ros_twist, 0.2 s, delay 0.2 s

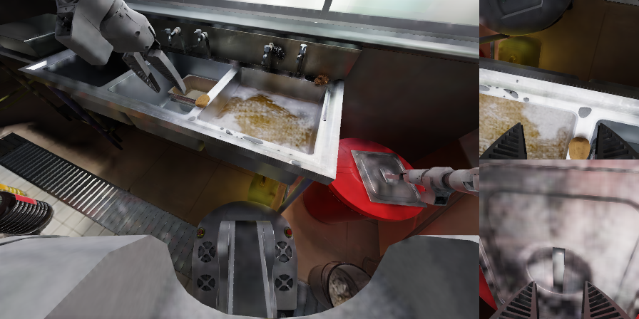R 372 -742 -206, 50 -21 -84, 10 98 -19, 49. L 448 229 210, 25 -19 -95, 26 96 -12, 79. Base. Head 0 57. Camera 44 25 449, 55 0 -84, 0 -100 0

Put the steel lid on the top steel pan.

right_twist: {linear: {x: 0.020, y: 0.009, z: -0.012}, angular: {x: 0.01, y: -0.02, z: 0.00}}
right_gripper: {position: 0.034}
left_twist: {linear: {x: 0.000, y: 0.000, z: 0.000}, angular: {x: 0.00, y: 0.00, z: 0.00}}
left_gripper: {position: 0.080}
cmd_vel: {linear: {x: 0.000, y: 0.000}, angular: {z: 0.00}}
head: {pan: 0.00, tilt: 0.00}
